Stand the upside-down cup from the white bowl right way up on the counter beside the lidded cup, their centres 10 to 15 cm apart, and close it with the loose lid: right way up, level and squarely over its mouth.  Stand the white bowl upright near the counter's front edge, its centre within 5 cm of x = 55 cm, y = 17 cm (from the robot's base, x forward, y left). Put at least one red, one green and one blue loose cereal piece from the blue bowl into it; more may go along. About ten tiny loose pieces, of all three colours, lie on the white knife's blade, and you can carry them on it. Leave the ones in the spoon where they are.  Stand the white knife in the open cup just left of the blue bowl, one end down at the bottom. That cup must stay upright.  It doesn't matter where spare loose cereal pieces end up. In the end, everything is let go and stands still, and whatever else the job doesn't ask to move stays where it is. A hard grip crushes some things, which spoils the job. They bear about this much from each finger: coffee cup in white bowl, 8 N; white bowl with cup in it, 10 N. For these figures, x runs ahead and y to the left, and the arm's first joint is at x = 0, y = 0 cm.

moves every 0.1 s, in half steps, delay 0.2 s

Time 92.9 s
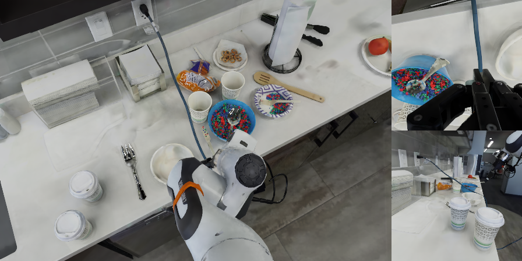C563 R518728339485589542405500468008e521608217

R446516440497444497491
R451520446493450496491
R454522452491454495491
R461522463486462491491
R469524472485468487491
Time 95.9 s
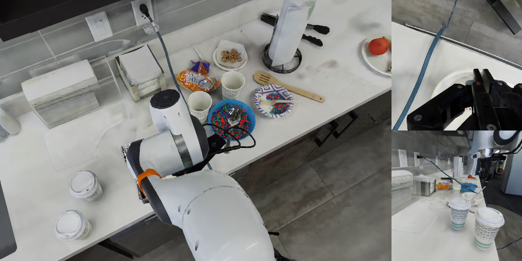C563 R498730330514598487434500425008e522613236

hold
hold
hold
hold
hold
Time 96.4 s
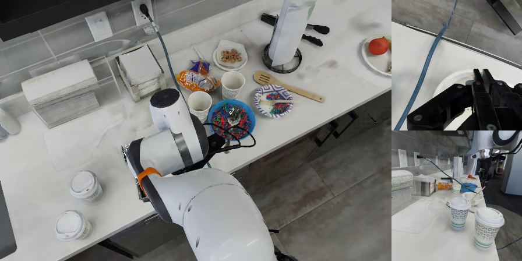C563 R499731330515598487433500425008e523613237

R500488503498494499491
R502480507498488496491
R503456518495474493491
R504438527494462492491
R507426539492454491491
R506422549492448491491
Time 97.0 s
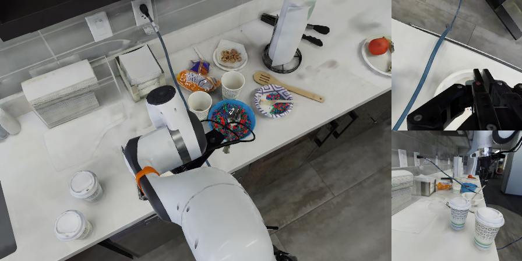C563 R499728331518597486436501423008e522613237

R507432563494444492491
R509444574494442492491
R511458581494442495491
R511464587494442495491
R511466590493442496491
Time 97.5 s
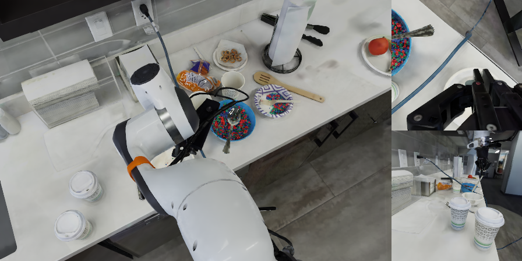C563 R502713341530595492466503406008e522614238

R510466591493442496491
R508468594494440495491
R505470598497440495491
R503476601497442495491
R500480604498442493491
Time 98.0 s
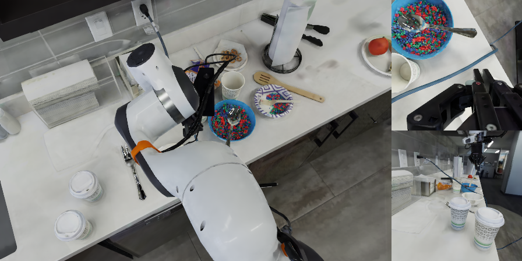C563 R507705357536593502501502400008e523617245

R495490579498456499491
R492492582500456497491
R493490590501452498491
R490492575503460500491
R492492582503458500491
